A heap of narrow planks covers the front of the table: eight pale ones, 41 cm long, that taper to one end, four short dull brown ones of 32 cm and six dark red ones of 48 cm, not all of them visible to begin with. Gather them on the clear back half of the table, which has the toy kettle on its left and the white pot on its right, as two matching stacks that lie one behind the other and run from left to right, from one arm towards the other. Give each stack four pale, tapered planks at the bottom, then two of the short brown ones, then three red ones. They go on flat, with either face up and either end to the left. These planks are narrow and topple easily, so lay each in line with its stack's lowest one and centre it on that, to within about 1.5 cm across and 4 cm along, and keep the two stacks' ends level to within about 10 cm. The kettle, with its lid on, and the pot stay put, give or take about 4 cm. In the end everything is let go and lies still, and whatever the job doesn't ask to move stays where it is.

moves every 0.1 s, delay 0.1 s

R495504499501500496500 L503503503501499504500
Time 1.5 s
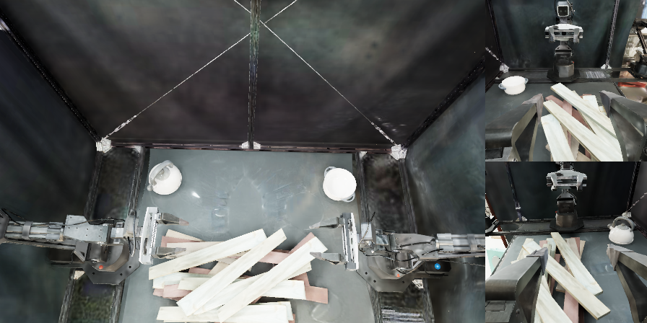C565 R543738299400499504504503600063 L463739303600498496496494400063

R490508498502499492500 L505507506502498508500
R482512496504498486500 L508510512504496512500
R477514495506497482500 L510509516505495515500
R476517494507496480500 L509509517505495517500
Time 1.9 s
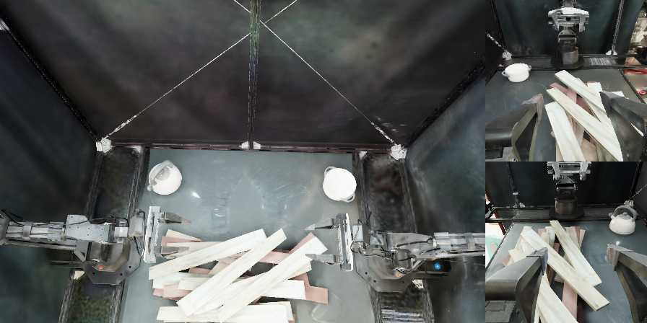C565 R540742298401512503503500600063 L465744305599511499500497400063

R477517493507496480500 L507508517505495518500
R479517492507495480500 L505509517504496518500
R481517491507494480500 L503509517504497518500
R483517490506494481500 L501508516502497518500
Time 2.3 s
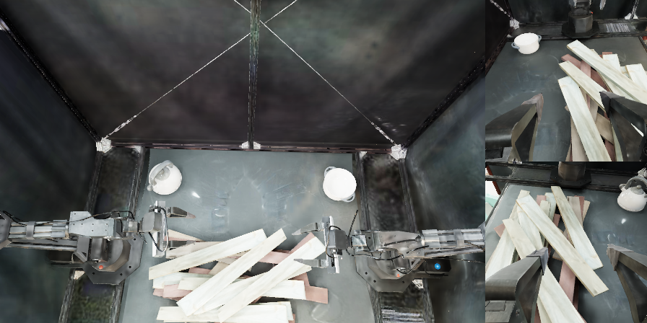C565 R533751296407537499496492600063 L466751311594535506505504400063

R484518490505493481500 L499506515501497518500
R486517490505493481500 L496506513501498519500
R487517489505493481500 L494505513502499519500
R489515488504492482500 L492503513501499519500
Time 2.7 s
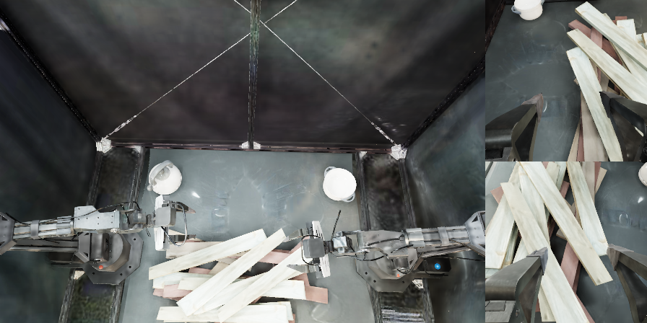C565 R528759293420560495485488598063 L464757316581557510506508401063

R490515488504491483500 L490503512500499518500
R493515488504490482500 L488502511499500518500
R494514488503490482500 L487500509498501518500
R496513487503490482500 L485499508498501519500
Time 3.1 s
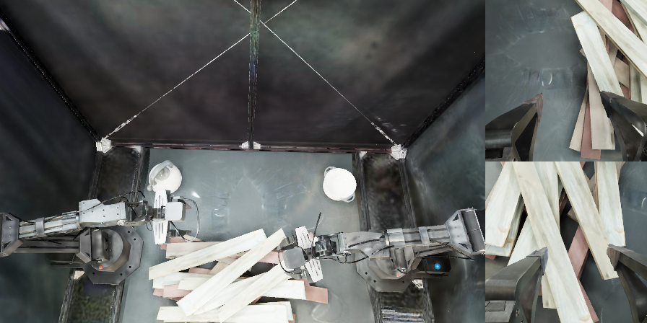C565 R526768289439579491471489595063 L459762320564576510504510401063

R496512487503490484500 L485497507497501518500
R496505491502493490500 L491495504498501511500
R497503491501494491500 L491493504498501509500
R498502492500493491500 L490492503497502509500
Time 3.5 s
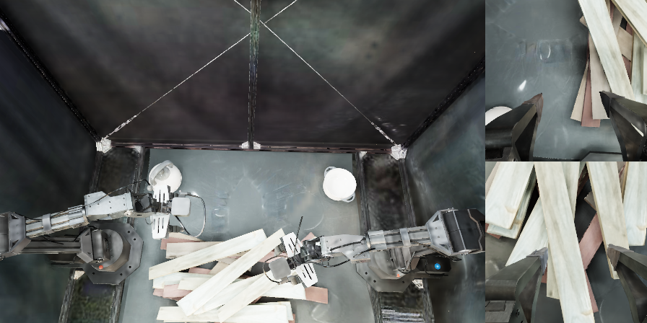C565 R526774285457590488459493591063 L453763322547588507501508400063

R498503492500493491500 L490492503497502510500
R497499494500495495500 L495492502498501505500
R498497495500496497500 L496492501499501504500
R498497494500496497500 L496491501499501504500
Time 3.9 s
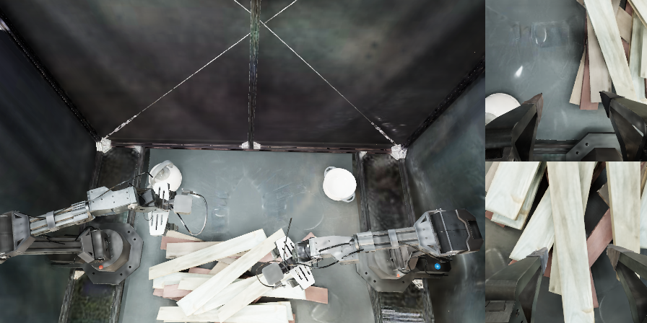C565 R527778283469594486453498588063 L449763323536593504498504400063

R498498494500496496500 L494492501498501505500
R498498494500495495500 L494491501498501505500
R498498494500495495500 L494491502498501505500
R498496495500496497500 L496491501498501503500
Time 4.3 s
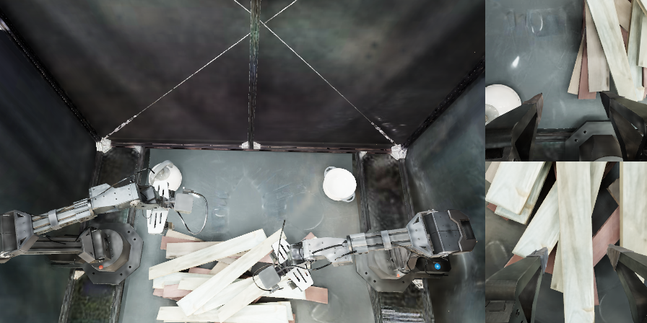C565 R527780282478596485448502586063 L446763323528596501497502400063

R497493496 L499492501
R496492497 L502492501
R496492498 L503493500
R496491498 L503493500
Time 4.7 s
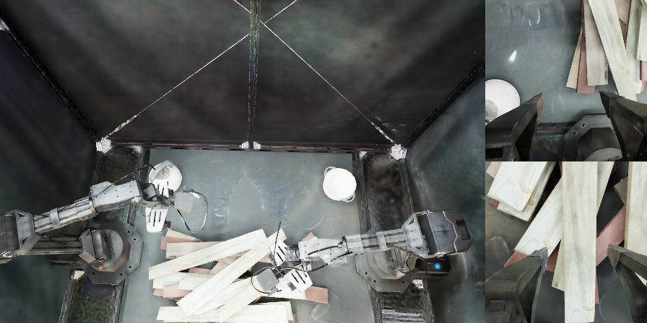C565 R527781281482597485446503584063 L445762324524597499497500400063

R496492499 L503493500
R497493499 L502495500
R498494499 L501496500
R499495500 L500498500
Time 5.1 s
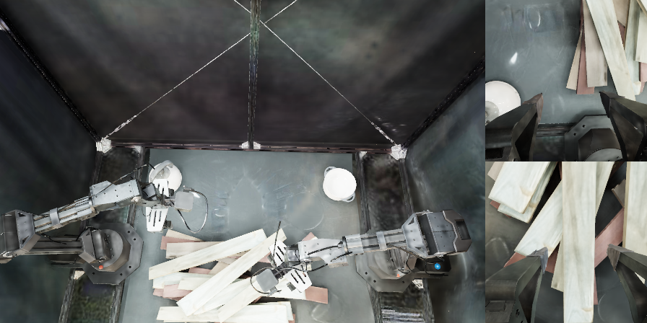C565 R527780281481597484446503584063 L446761324526597499496500400063

R500497500
R500498500
hold
hold
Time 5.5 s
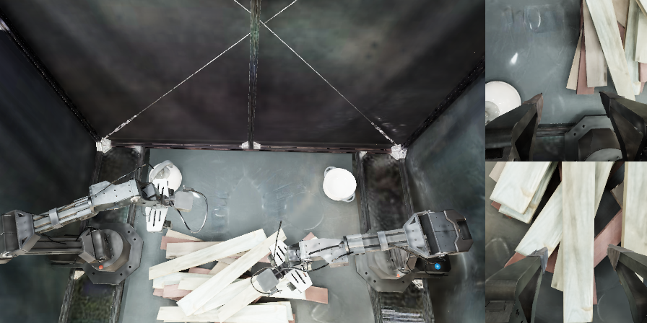C565 R526779281480597484446502584063 L446761323526597499496500400063

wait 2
R497509501
R495517502
R495526502500501499500
R498531503
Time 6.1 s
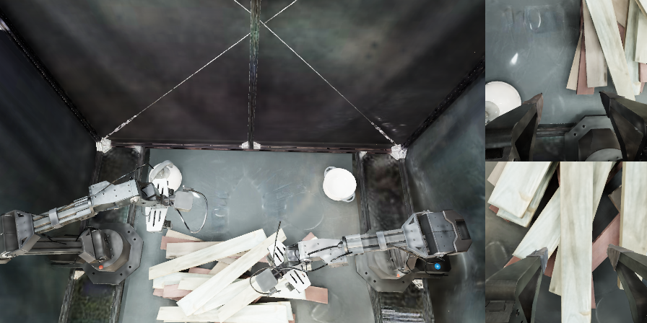C565 R524781281478596484445501584063 L446761323526597499496500400063

R500529503
R501526503
R502519503
R502516503
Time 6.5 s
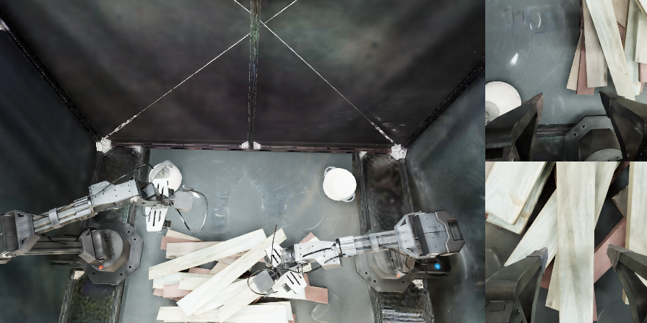C565 R524787281478596484445501584063 L446761323526596499496500400063

R503516503
R504517503
R503517503
R504517504
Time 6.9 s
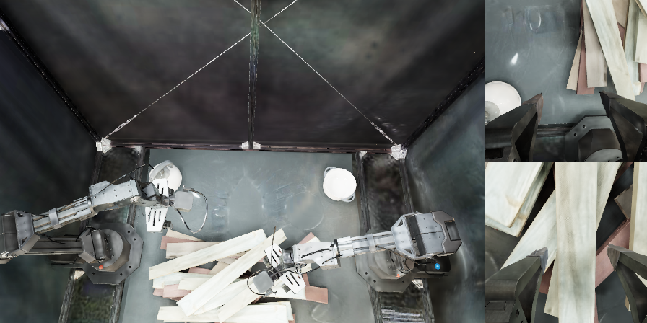C565 R523791281478596484446501584063 L446761324526596499496500400063

R504516504
R504514503
R504510503
R504509504
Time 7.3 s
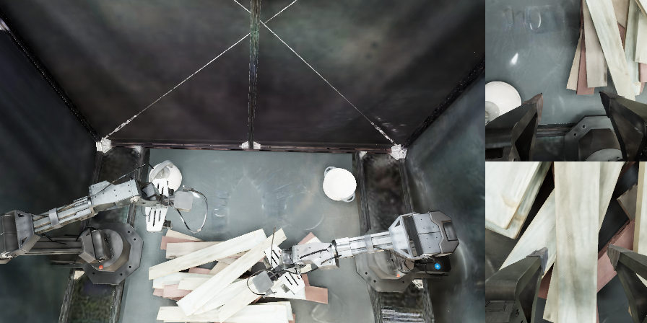C565 R523793281478596484446501584063 L446761324526596499496500400063

R503508503
R504508503
R504508504
R503506503
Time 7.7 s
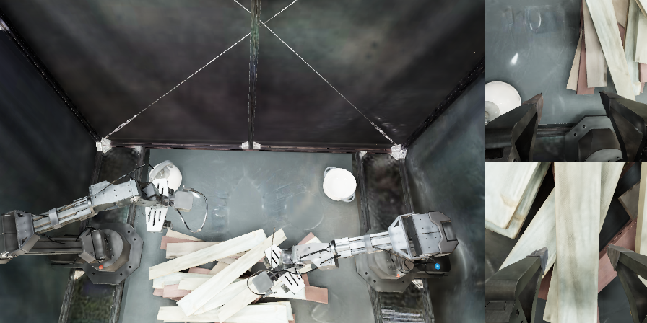C565 R524794281479596484446502584063 L446761324526596499496500400063

R501503502
hold
hold
hold
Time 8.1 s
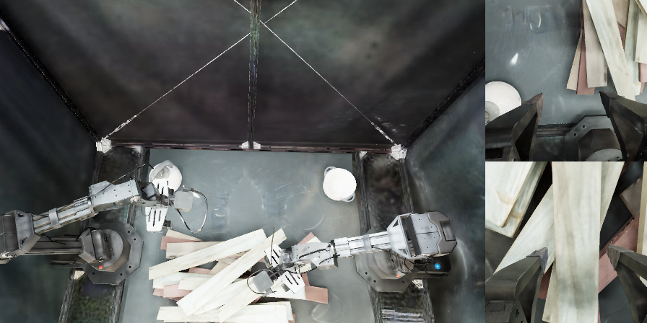C565 R524795281480597484446502584063 L446761324526596499496500400063

hold
R500500500500501500472 L503501497500498500500
R500499500500501500472 L507503494501497500500
R500500500500501500484 L513506489501495500500
R500499500500500501489 L517510484500494501500
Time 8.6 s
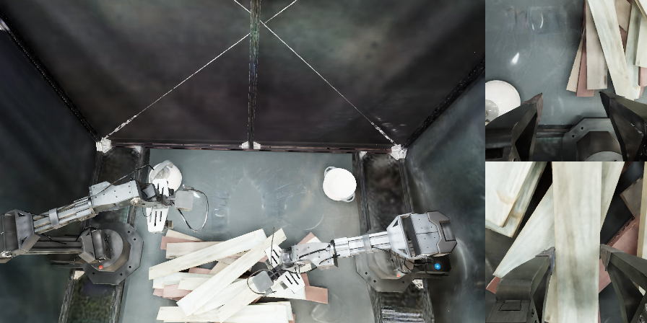C565 R524795281480597484446502584047 L447761323527596501501501400063

R500499500500500500489 L518512482500494501500
R500500500500500500489 L518512482500494501500
R500487500 L518512483500494501500
R500474501 L518512483500493501500
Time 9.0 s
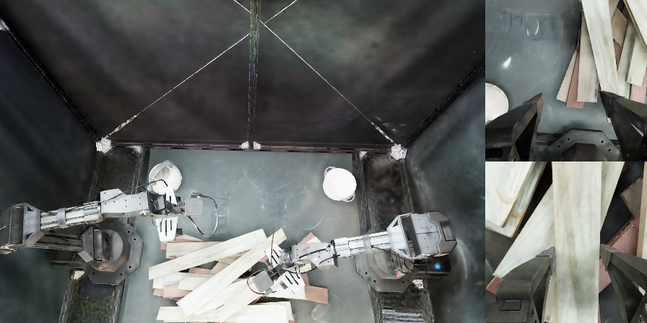C565 R524795281480597484446502584047 L453764318526596503510500401063

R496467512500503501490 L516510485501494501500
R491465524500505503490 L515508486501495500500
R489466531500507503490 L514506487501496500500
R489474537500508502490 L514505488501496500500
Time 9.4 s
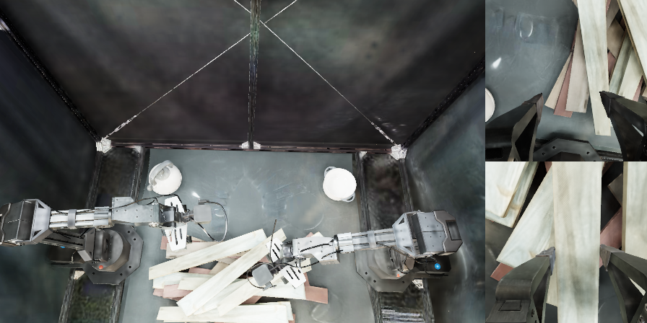C565 R525787286481597485450503586047 L458768313525597506519501402063

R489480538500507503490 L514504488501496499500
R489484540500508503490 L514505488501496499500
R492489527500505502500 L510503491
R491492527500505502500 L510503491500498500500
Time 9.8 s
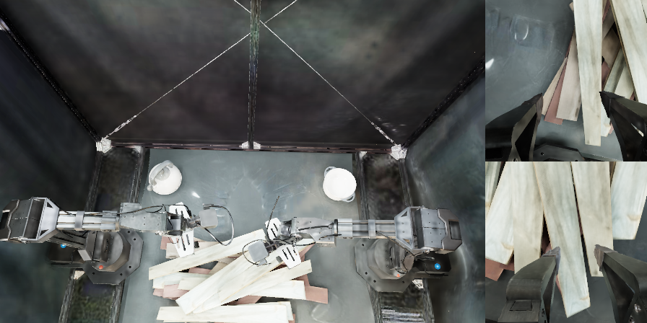C565 R522782301478597488461503592035 L462770309524597508526501403063

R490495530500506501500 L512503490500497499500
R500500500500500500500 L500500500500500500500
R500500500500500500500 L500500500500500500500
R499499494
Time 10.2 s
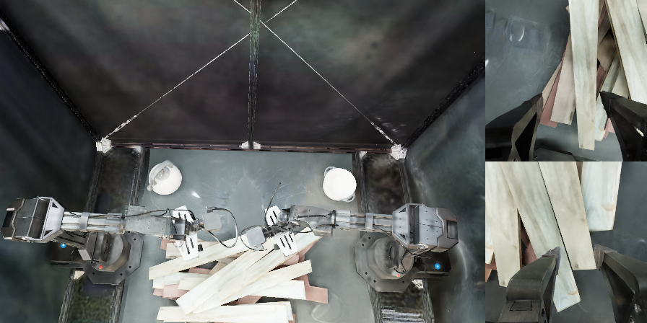C565 R521782305478597489463503593035 L463771308524597508528501404063

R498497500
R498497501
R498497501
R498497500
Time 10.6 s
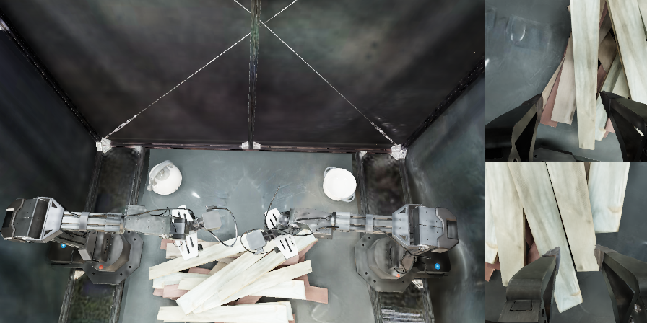C565 R521782305478597489463503593035 L463771308524597508529501404063

R498497500
R499486500500500501527
R500474500500500501527
R510466501500505501516 L508502490498497501500
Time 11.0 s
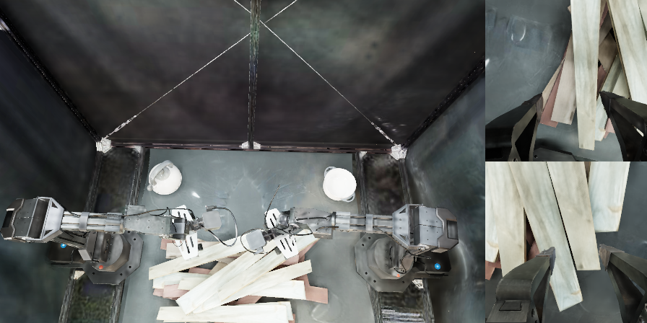C565 R522780305479597488463503593053 L463771308524597508529501404063

R521465503500511502500 L515505480496495501500
R518475503500509502500 L514504481497496501500
R519486503501509501500 L518504477496496501500
R522493502500511500500 L523505473495493502500
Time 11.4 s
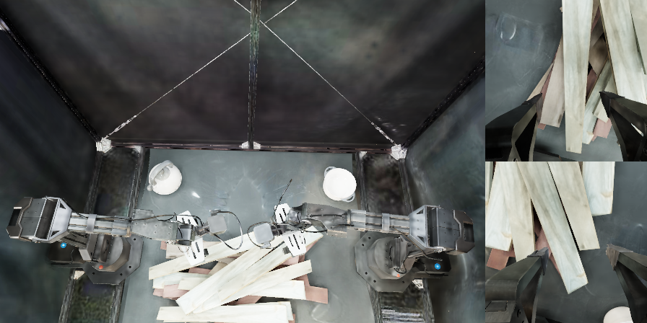C565 R526770306476597490472503596062 L467773303522597506535498406063

R525493502500512500500 L526506467493492502500
R520496502500509500500 L520505474495495501500
R521497503501509499500 L519505474495495501500
R523498503501511499500 L523505471494493502500
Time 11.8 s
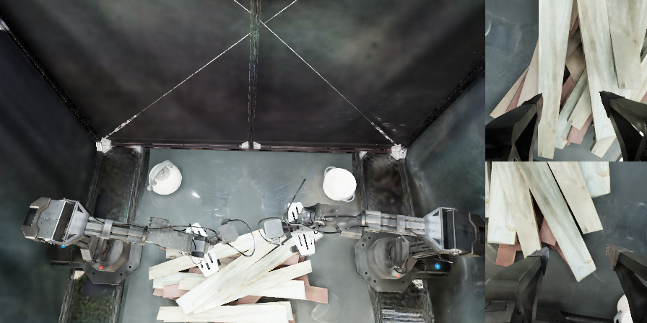C565 R533768306474596494485503599062 L474775294519598502543493410063

R525498502500512500500 L525506467494492502500
R520499502500509500500 L519504474495494501500
R518499502500506500500 L516503477496497501500
R518500502500505499500 L516501480497497500500
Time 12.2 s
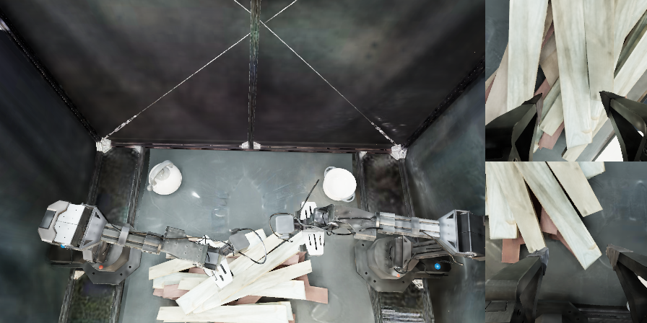C565 R541766307473596497498502600062 L482778284517599497552489415063

R517500503500504499500 L514501481498498500500
R515502502500503499500 L512500483498499500500
R512502502500503499500 L509499486
R510502501 L507499489498499500500
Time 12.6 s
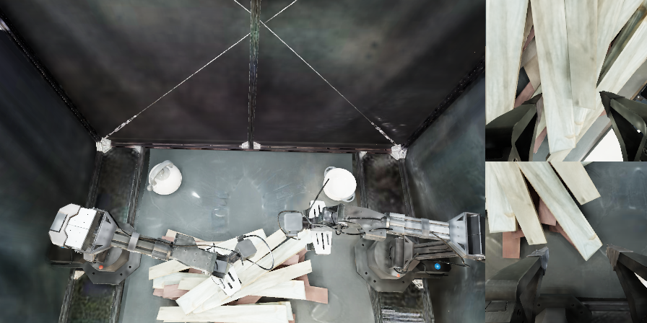C565 R545765307472596498502503600062 L486779279516599496554488417063

R509503501 L506498490
R508503501500502499500 L506498490
R508503501 L506498491499499500500
R508503501500502498500 L505498491
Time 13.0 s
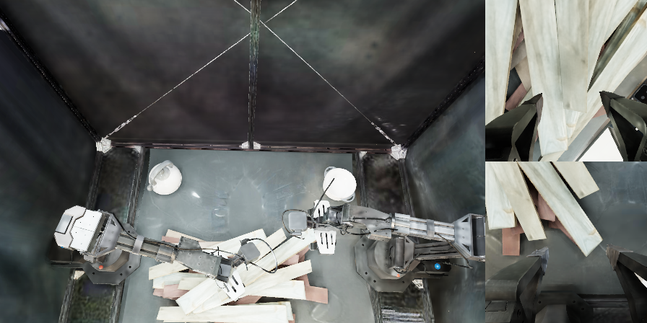C565 R548764308472596499503502600062 L488780277516599495556487418063

R506503501 L504498493
R504503501 L502497494
R503504501 L501496496
R502505500 L500496497
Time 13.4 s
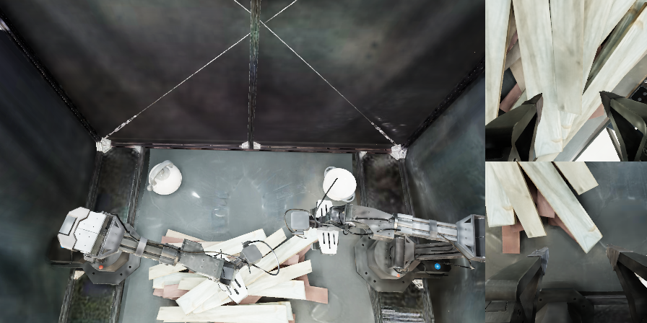C565 R549764308472596499505502600062 L490781275515599495557487419063

R501504500 L500495497
R502505500 L500496498
R501504500 L500497498
R500502500 L500497498
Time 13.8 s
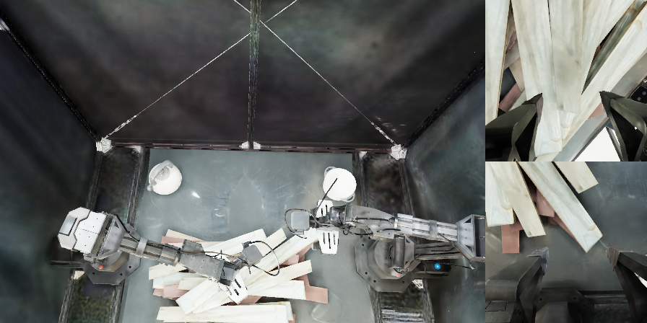C565 R550765308473596499505502600062 L490781275515599495556487419063

R500502500 L500498499
L500498499
L500498500
L500498500
L500498500
L500498500
L500498500
L505504505499500500491
L510510510498500500491
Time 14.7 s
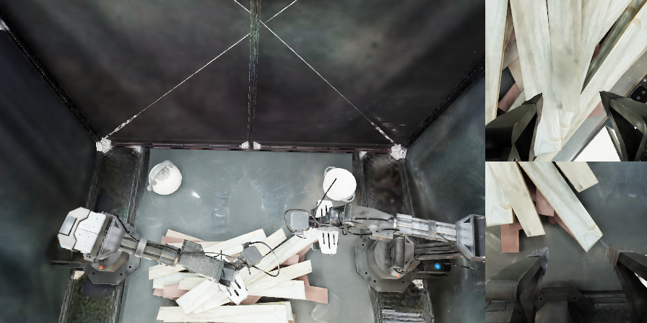C565 R550765308474596499505502600062 L490780274515599495556487418061

L512519511497500501495
L512526512498499502500
L510527508498499502500
L507524506
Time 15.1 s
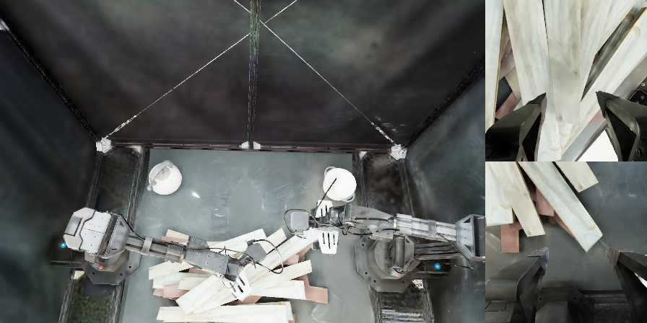C565 R550765308474596499505502600062 L493784276516598491555484418055

L503522504
L500520503
L498520502500499503500
L496520503500499503500
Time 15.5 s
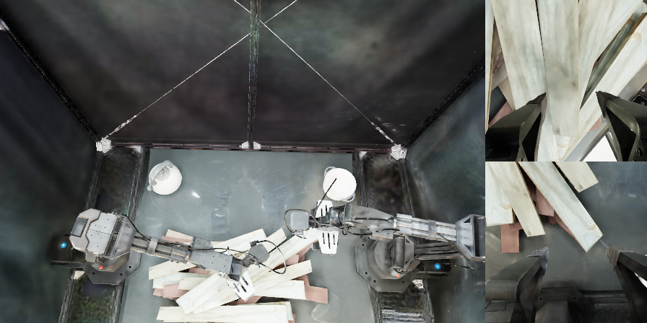C565 R550765308474596499505502600062 L495788275517598490555482418055

L496519502500499503500
L495520501500499503500
L495518501501499503500
L495515502501499503500
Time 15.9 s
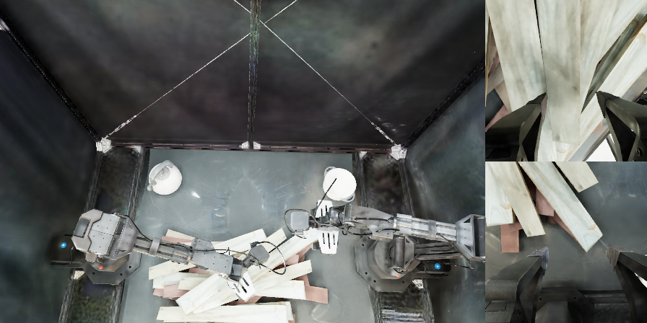C565 R550765308474596499505502600062 L496791275517598490556482419055

L495512503501500503500
L495511502500500503500
L495511502500500503500
L495511502501500503500
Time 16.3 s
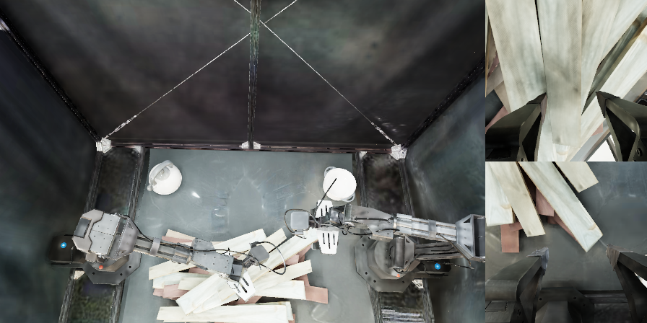C565 R550765308474596499505502600062 L496792275517598490556482419055

L497509502
L498506502
L499503501
L500501501
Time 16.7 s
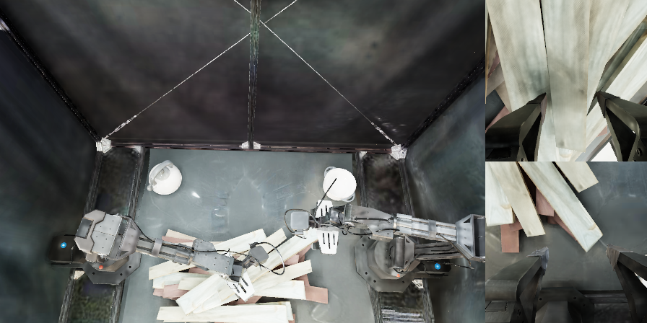C565 R550765308474596499505502600062 L494794275515598490556484419055

hold
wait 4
L500500500500500500474
L500500500500500500474
L500500500500500500485
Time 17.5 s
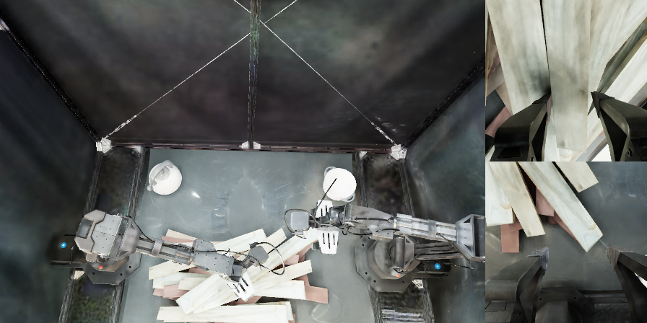C565 R550765308474596499505502600062 L494794276515598491556484419040

L500500500500500500489
L500500500500500500489
L500500500500500500489
L500494499
L501488498
L503478496
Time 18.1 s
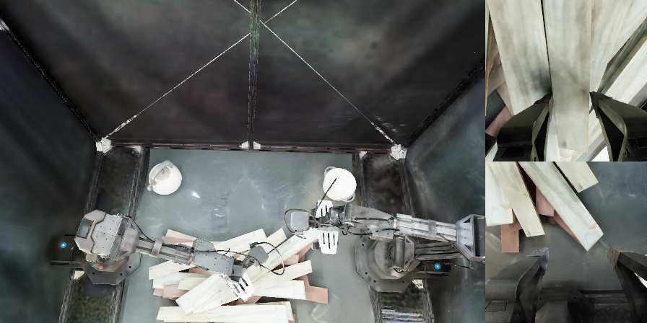C565 R550765308474596499505502600062 L494794276513599491556485419040

L506468494
L507473494
L506480495499500497490
L505484496499500497490
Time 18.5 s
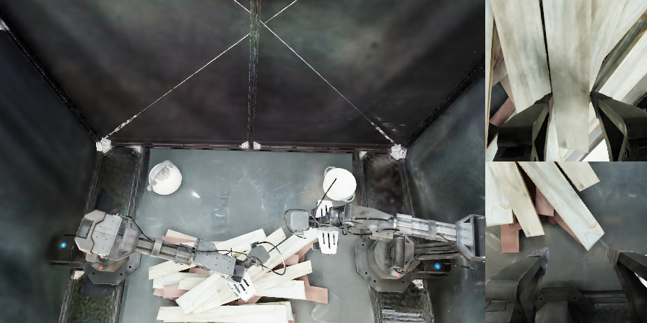C565 R550765308474596499505502600062 L494790275511599491557487419040

L505486497499500496490
L505487497499500496490
L505487497499500496490
L504488497499500497490
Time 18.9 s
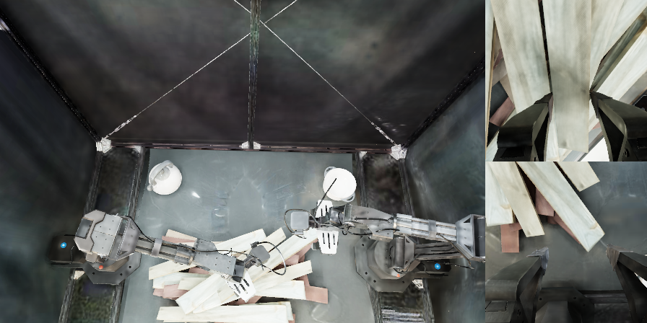C565 R550765308474596499505502600062 L494789275512599491557486419040

L503491497
L501496499
L501498499
hold
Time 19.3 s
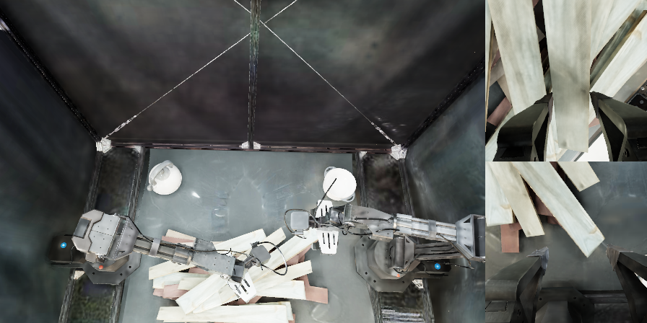C565 R550765308474596499505502600062 L495787274514599490556484419040

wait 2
L500487502501501500490
L499476503501502500490
L496474516502505499490
L492479529503507498490
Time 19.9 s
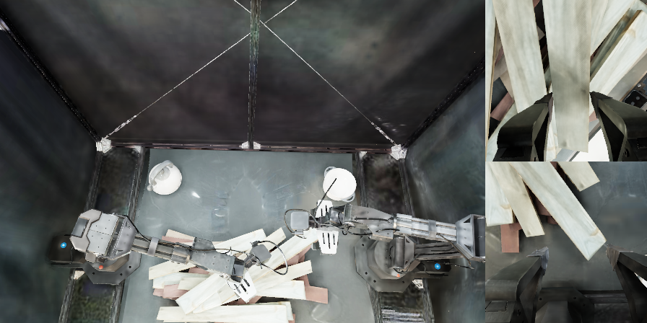C565 R550765308474596499505502600062 L495782275514599491555484418040

L491483538504507498490
L489493546504506499490
L486501547504506500490
L485505547504506501490
